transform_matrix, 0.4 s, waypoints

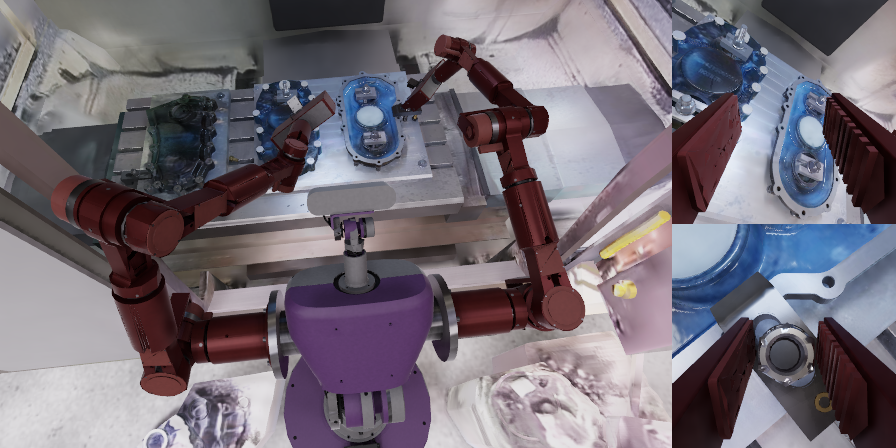R 779 -276 113, 30 37 -88, 78 -63 0, 30. L 578 67 333, 85 -9 -52, 21 -84 50, 41. Camera -166 48 1099, 45 -3 -89, -10 -99 -2
right matrix: 0.554 0.777 0.300 0.779 0.684 -0.630 0.369 -0.276 0.475 0.001 -0.880 0.113; gripper: 0.030
left matrix: 0.482 0.215 0.849 0.578 0.539 -0.837 -0.095 0.067 0.690 0.504 -0.519 0.333; gripper: 0.041

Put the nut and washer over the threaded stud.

right matrix: 0.554 0.777 0.299 0.778 0.684 -0.629 0.369 -0.276 0.475 0.000 -0.880 0.121; gripper: 0.038
left matrix: 0.483 0.217 0.848 0.578 0.540 -0.837 -0.094 0.066 0.689 0.503 -0.521 0.333
